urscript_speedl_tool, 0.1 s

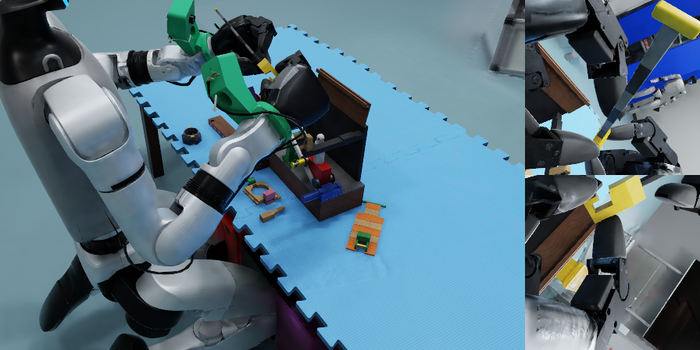R 19 390 751, -18 34 92, 62 -69 38, 16, tips 7 75 124, 4 100 117, -42 46 51. L -12 370 782, 34 0 -94, -75 60 -27, 21, tips -4 -75 127, -6 -104 123, -46 -48 60. Camera 655, 0 62 79, 100 0 0

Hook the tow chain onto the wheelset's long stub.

speedl(in_tool([0.000, 0.000, 0.000, 0.00, 0.00, 0.00]), a=5) # right
rq_move(255) # right
set_thumb([0.000, 0.000, 0.000]) # right
set_index([0.000, 0.000, 0.000]) # right
set_middle([0.000, 0.000, 0.000]) # right
speedl(in_tool([0.003, -0.001, 0.010, 0.00, 0.00, 0.00]), a=5) # left
rq_move(234) # left
set_thumb([0.005, -0.030, -0.010]) # left
set_index([0.006, 0.024, -0.008]) # left
set_middle([0.000, 0.000, 0.000]) # left
